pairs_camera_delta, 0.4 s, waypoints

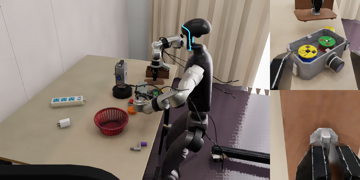R 125 -70 1453, -2 87 49, 11 49 -86, 7. L 59 12 1192, 23 -36 90, 97 7 -22, 53. Camera 756, 0 -86 -51

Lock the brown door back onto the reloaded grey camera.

R: position x=-20 y=+7 z=-54 rotation rx=-1.6 ry=-5.7 rz=-2.3 grip=-7 | L: position x=+0 y=+0 z=+0 rotation rx=+0.1 ry=+0.1 rz=+0.0 grip=+1
